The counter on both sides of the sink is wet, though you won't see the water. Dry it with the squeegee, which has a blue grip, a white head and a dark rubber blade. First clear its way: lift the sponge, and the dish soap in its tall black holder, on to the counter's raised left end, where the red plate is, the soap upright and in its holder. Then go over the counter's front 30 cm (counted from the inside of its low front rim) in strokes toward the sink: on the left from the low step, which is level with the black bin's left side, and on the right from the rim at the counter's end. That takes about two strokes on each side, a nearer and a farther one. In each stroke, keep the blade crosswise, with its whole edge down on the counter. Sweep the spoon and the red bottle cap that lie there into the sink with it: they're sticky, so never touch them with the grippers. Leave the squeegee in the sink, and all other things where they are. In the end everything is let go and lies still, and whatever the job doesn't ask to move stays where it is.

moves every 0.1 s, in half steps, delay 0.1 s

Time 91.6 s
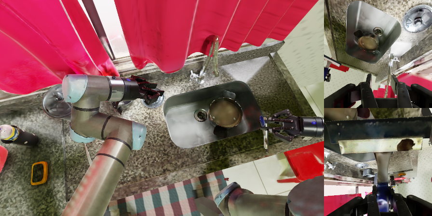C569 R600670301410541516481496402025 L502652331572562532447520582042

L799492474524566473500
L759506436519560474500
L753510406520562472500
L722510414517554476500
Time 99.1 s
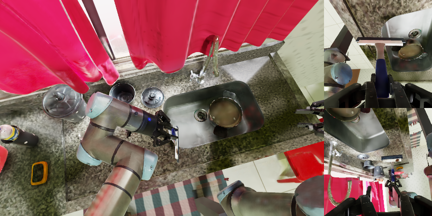C569 R614641299410541516481496402045 L510668292573568494500509600027

L218564572511474544490
L296542545506482533490
L262544522503482536490
L215546490497482541490
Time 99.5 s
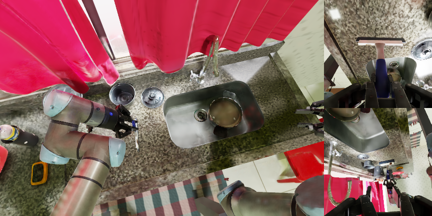C569 R614641299410541516481496402045 L470677301556583505487503599027

L249540487498484537490
L267528457493488533490
L270524431489490532490
L297520438489490526490
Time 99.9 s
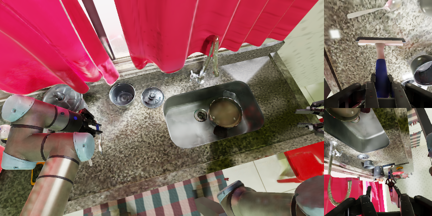C569 R614641299410541516481496402045 L419685294533594506476502597027

L356510441491494518490
L408504457493496513490
L423506463495498511490
L483498493
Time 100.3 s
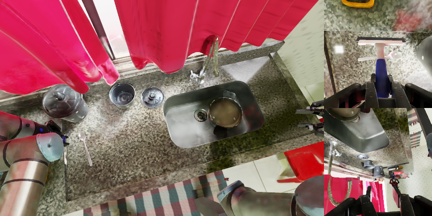C569 R614641299410541516481496402045 L398686285523597502473505596027

hold
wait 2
L498510499
L496522499501500498490
L496534499
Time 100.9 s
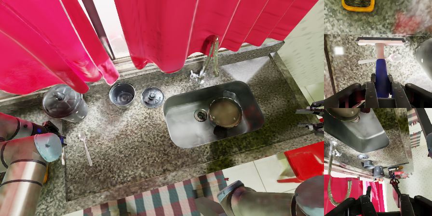C569 R614641299410541516481496402045 L398687285523597503474504596027

L496536499499498496490
L496536499
L508524502501498490490
L520512503504500486490
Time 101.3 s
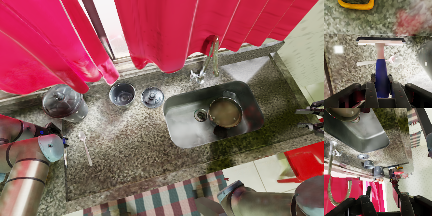C569 R614641299410541516481496402045 L397693285526597503473504596027

L530504506503500488490
L531504506
L533502509
L533500509501500498490
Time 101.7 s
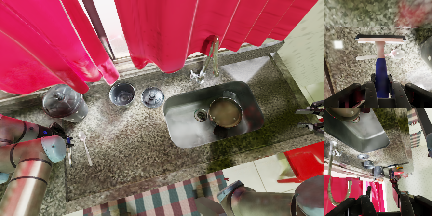C569 R614641299410541516481496402045 L403693286531595504473505596027

L531500508
L531500508
L533500509501500498490
L529500508
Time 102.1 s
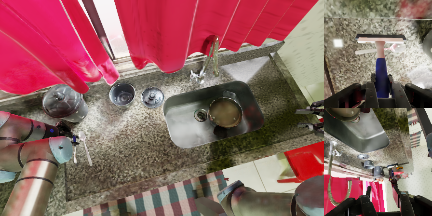C569 R614641299410541516481496402045 L409693288532595505473504596027

L529500508
L529500508
L531500508501500498490
L531500506
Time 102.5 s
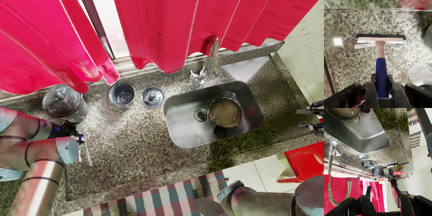C569 R614641299410541516481496402045 L414693289533594505473504596027

L531500506
L533500507501500498490
L533500509
L529500508
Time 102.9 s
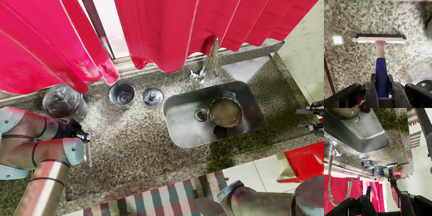C569 R614641299410541516481496402045 L420693291534594505473504596027

L529502508
L529502508501498498490
L531500508
L531500508
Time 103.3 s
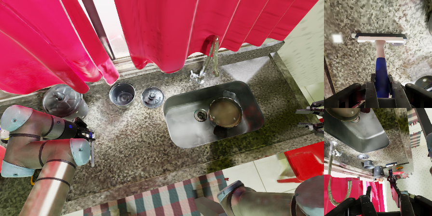C569 R614641299410541516481496402045 L425693292535594506473504596027

L533500509501500498490
L533500509
L533500507
L528502505
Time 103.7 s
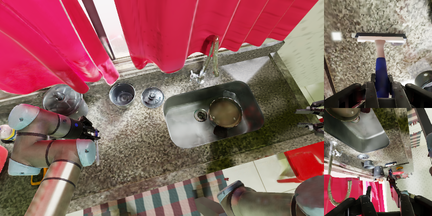C569 R614641299410541516481496402045 L431693294535593506473504596027

L527502507501500498490
L527502507
L533502509
L533504507
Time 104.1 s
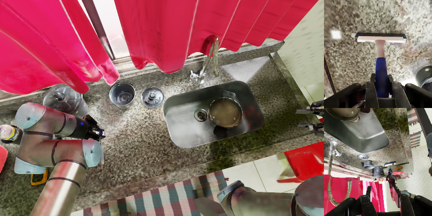C569 R614641299410541516481496402045 L436693295536593507473504596027

L533504509499500498490
L531504508
L531502508
L528500510
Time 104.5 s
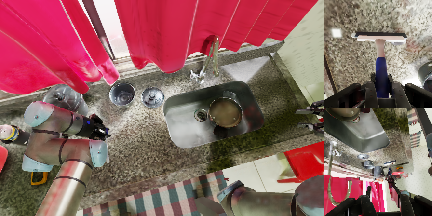C569 R614641299410541516481496402045 L442693297537593506473505596027

L528502510501500498490
L528502510
L532502511
L531504508
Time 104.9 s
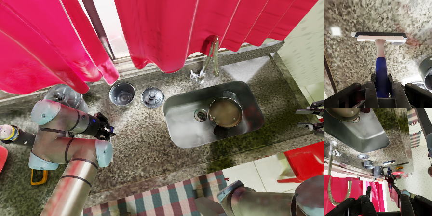C569 R614641299410541516481496402045 L448693298538592506473505596027

L532502511501500498490
L530500510
L532500511
L529502508
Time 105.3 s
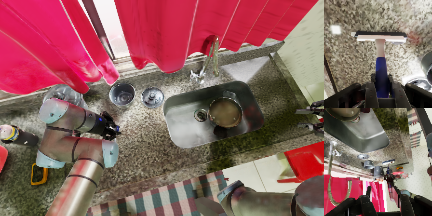C569 R614641299410541516481496402045 L453693300539592507473505596027

L528502510501500498490
L528502510
L532502511
L533502509
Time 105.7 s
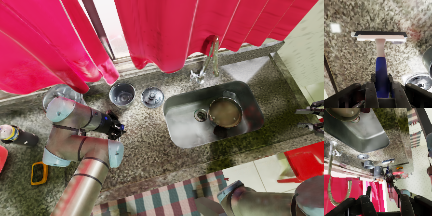C569 R614641299410541516481496402045 L459693301540592507473505596027

L530502510501500498490
L530502510
L532500511
L531500508
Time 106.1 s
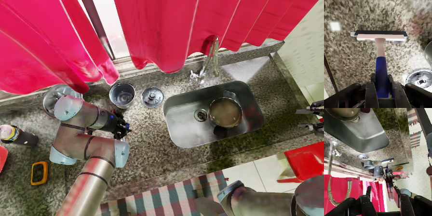C569 R614641299410541516481496402045 L465693303541591507473505596027

L528502510501500498490
L528502510
L532502511
L532500511501500498490
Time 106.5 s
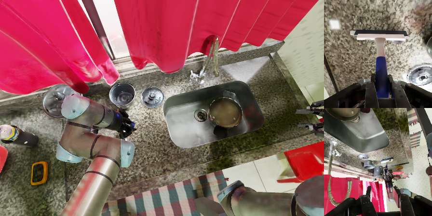C569 R614641299410541516481496402045 L470693304542591507473505596027

L530502510
L530500510
L532502511
L528502510501498498490
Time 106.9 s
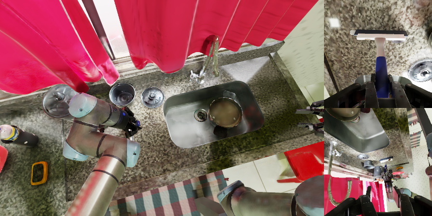C569 R614641299410541516481496402045 L476693306542590507473505596027

L528502510
L531502508
L533504509
L532502511501500498490
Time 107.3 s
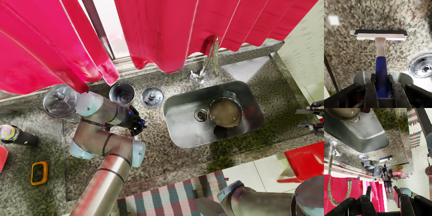C569 R614641299410541516481496402045 L481693307543590508473505596027

L530500510
L532500511
L532502511
L528502510501500498490
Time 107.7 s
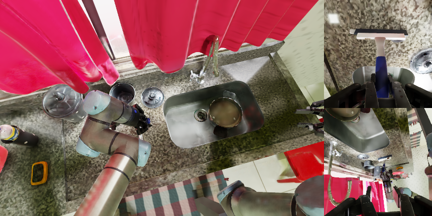C569 R614641299410541516481496402045 L487693309544589508473505596027

L529502508
L529502508
L532502511
L530502510501500498490
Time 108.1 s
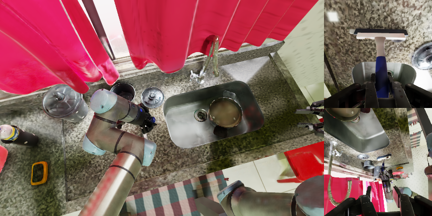C569 R614641299410541516481496402045 L492693310545589508473505596027

L532502511
L532502511
L534502511
L528502510501500498490
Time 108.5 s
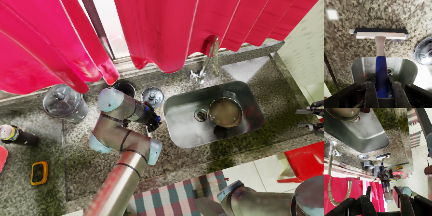C569 R614641299410541516481496402045 L498693312546589509473505596027

L529502508
L528500510
L533500509
L532502511501500498490
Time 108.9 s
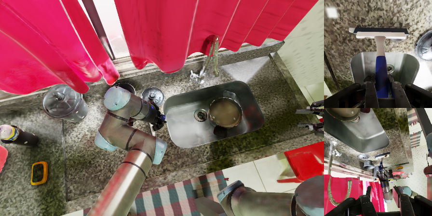C569 R614641299410541516481496402045 L503693314547588509473505596027

L532504511
L532502511
L533502509
L529502508501500498490
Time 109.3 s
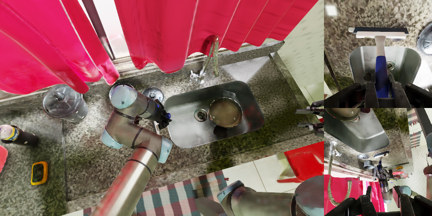C569 R614641299410541516481496402045 L509693315547588509473505596027

L528502510
L528502510
L532502511
L532502511501498498490
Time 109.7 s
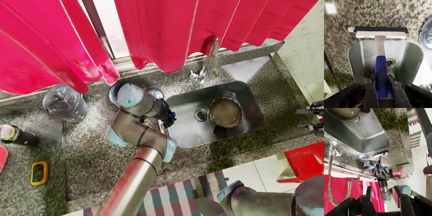C569 R614641299410541516481496402045 L514693316548587509473505596027

L532502511
L532502511
L533502509
L528502510
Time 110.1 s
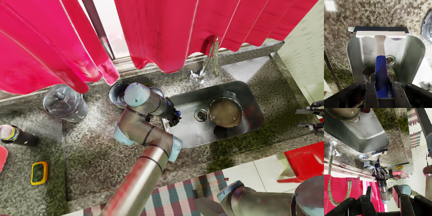C569 R614641299410541516481496402045 L520693318549587510473505596027

L527504507501500498490
L528502510
L533502509
L534502511
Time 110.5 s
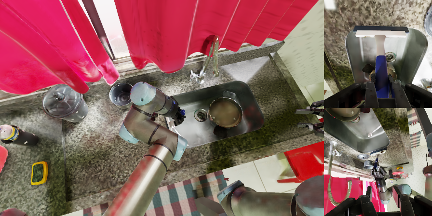C569 R614641299410541516481496402045 L526693320550586510473505596027

L530504510501500498490
L530504510
L529502508
L529502508
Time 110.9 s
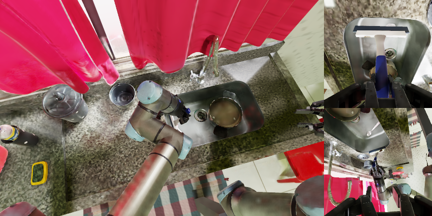C569 R614641299410541516481496402045 L531693321551585510473505596027

L517502505
L507464504
L502424501
L501428502
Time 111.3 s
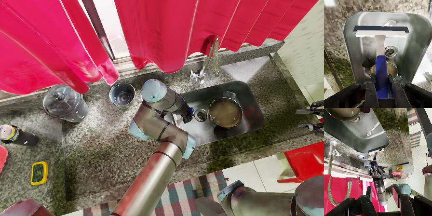C569 R614641299410541516481496402045 L534687322551586510473505596027

L500468500
L499500502
hold
L481500501
L432498500501500502490
